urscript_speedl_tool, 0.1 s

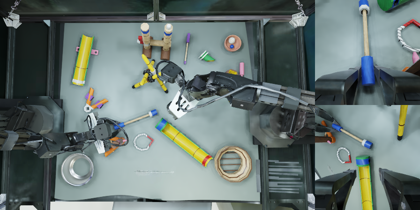R 58 705 46, -38 90 -19, 63 40 67, 37. L -152 843 -22, 71 66 23, 30 0 -95, 17. Camera 854, 0 100 7, 100 0 0

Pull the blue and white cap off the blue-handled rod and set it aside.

speedl(in_tool([0.023, -0.012, 0.048, -0.15, -0.07, -0.65]), a=5) # right
rq_move(95) # right
speedl(in_tool([0.000, 0.000, 0.000, 0.00, 0.00, 0.00]), a=5) # left
rq_move(254) # left
